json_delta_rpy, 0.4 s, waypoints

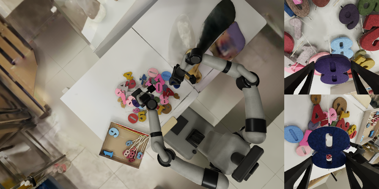R 470 -149 201, 5 52 -85, -27 83 50, 63. L 553 63 77, -1 11 -99, -98 21 3, 68. Camera 517 95 1366, 3 -5 -100, -78 -63 0

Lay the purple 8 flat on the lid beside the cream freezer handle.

{"right": {"grip": 0.24}, "left": {"position": {"x": 1.4, "y": -4.0, "z": 3.3}, "rotation": {"roll": -0.4, "pitch": -0.5, "yaw": -0.2}, "grip": 0.30}}
